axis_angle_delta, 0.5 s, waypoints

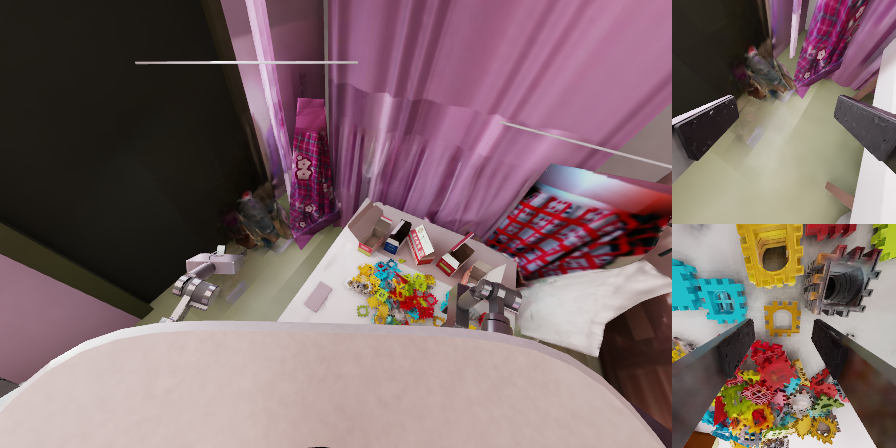R 354 -462 60, 0 -1 -100, -94 35 0, 57. L 554 424 211, 75 0 -66, 0 -100 0, 94. Base. Camera 59 -3 1037, 63 0 -78, 2 -100 2

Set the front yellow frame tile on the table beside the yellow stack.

right position: -2.4 1.2 5.6; rotation: -0.15 -0.98 0.16 0.1; gripper: 5.6
left position: 0.0 0.0 0.0
base: 0.0 0.0 0.0
